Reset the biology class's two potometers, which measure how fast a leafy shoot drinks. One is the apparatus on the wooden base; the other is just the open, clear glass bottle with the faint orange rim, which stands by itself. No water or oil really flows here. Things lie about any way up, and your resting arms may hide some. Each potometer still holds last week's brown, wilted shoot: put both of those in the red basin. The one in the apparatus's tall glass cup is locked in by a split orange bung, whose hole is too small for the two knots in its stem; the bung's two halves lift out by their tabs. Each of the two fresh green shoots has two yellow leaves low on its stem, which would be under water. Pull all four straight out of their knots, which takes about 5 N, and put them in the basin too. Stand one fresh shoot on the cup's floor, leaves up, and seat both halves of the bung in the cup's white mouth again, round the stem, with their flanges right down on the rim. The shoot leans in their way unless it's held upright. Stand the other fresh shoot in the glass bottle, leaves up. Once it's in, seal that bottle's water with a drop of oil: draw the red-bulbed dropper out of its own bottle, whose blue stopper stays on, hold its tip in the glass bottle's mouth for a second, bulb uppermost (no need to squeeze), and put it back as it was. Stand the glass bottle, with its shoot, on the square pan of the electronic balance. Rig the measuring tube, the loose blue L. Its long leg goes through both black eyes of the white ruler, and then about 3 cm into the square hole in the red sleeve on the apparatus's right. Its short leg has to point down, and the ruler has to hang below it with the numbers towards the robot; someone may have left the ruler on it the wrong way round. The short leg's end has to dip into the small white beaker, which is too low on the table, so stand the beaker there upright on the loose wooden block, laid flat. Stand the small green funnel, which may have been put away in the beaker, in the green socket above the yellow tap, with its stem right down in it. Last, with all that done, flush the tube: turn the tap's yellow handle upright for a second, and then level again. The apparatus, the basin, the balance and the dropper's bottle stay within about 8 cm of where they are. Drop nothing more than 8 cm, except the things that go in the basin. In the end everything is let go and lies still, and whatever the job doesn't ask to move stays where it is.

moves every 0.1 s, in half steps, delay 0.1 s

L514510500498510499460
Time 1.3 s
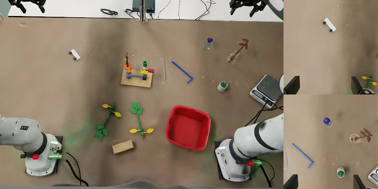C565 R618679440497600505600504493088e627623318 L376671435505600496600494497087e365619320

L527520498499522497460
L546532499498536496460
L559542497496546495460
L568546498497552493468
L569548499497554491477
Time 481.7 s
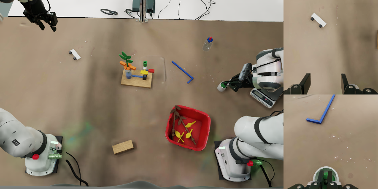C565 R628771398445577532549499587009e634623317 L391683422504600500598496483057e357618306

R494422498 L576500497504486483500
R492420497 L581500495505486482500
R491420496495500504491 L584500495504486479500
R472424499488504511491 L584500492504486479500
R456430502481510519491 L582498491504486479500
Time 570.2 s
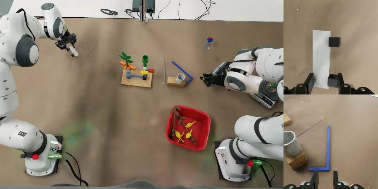C565 R592766406448567553572500569026e624622316 L377778467500600501421501439045e376648364

R503512492
R503512492
R503512492
R503512492
R503512492
R504510493
R504506493
R503504495
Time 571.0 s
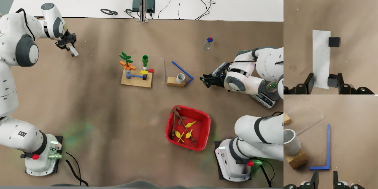C565 R592767406449567553572501569026e624623317 L377778467501600501421501439044e376648365

R502502497
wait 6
R502500497
R500500496
hold
R491512506
R483522515
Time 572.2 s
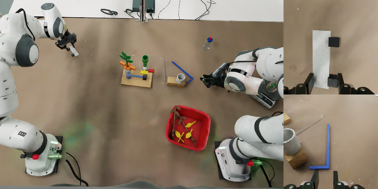C565 R593768406449567554573500569026e625623318 L377778467501600501421501439044e376648365

R475534524
R468540532
R468544534
R471546531498496496500
R469544530497494493500
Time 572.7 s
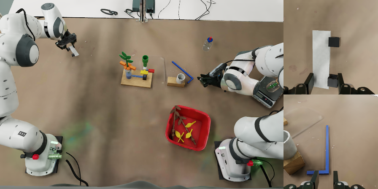C565 R590771409448565555574502567026e628625325 L377778467500600501421501439044e376648365

R466538528499492494500
R467534529500494496500
R471534531500494496500
R473534528502494494500
R471534527502494494500e459524538
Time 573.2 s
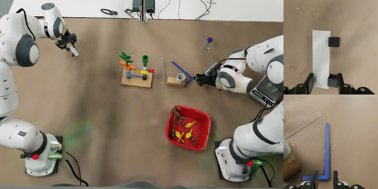C565 R585778414448566554574503567026e624629335 L377778467500600501421501439044e376648365

R472532525502494494500
R472528522502494494500
R477524521503494495500
R481520519503494495500
R480518516502494497500
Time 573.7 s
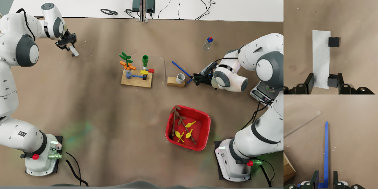C565 R582782417448566554574503568026e619633340 L377778467500600501421501439044e376648365

R482514513500496496500
R482514513500496496500e461512508
R482514513500496496500e456512505
R481512507
R481508504
